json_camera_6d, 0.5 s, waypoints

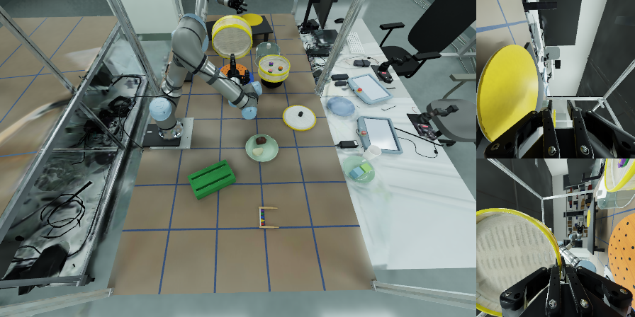R -33 -619 1143, -5 -97 22, -1 22 97, 8. L 67 -1321 1657, 82 51 -26, 2 -47 -88, 36. Camera 998, -1 -49 -87
{"right": {"position": [-0.033, -0.619, 1.143], "rotation": [0.999, -0.042, 0.019, -0.009, 0.223, 0.975], "gripper": 0.008}, "left": {"position": [0.067, -1.321, 1.657], "rotation": [0.569, -0.720, 0.398, 0.017, -0.473, -0.881], "gripper": 0.036}}

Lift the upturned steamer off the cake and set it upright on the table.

{"right": {"position": [-0.033, -0.619, 1.142], "rotation": [0.999, -0.044, 0.020, -0.009, 0.222, 0.975], "gripper": 0.000}, "left": {"position": [0.000, -1.378, 1.740], "rotation": [0.447, -0.782, 0.436, -0.008, -0.491, -0.871], "gripper": 0.036}}
